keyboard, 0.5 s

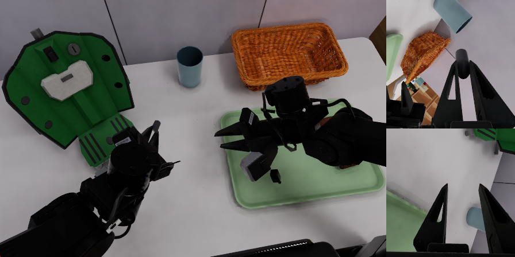R 68 553 247, -84 53 9, -44 -78 44, 32. L -77 494 234, 15 46 87, -57 -68 46, 13. Camera 674, 0 90 44, 100 0 0

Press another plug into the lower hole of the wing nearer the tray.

R> d34 f20 s7 k4 e2 l20 L> a31 w41 k4 q13 j12 x13
